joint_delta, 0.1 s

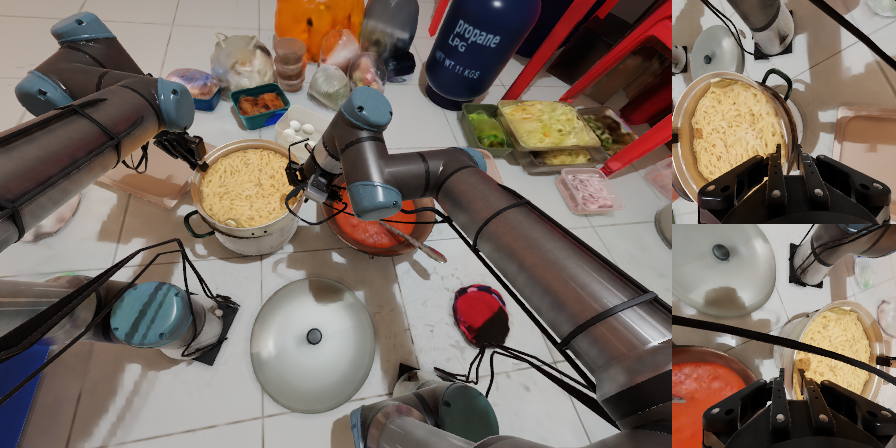R joints 119 -88 110 -122 -73 31, 350 137 213, 0 34 -94, -1 94 34, 24. L joints 101 -101 122 -106 -110 11, 350 417 195, 0 -34 -94, -1 94 -34, 24. Camera 2 14 773, 47 3 -88, 29 -95 12

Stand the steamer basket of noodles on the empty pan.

R499499503498501499476 L500501501498500500476
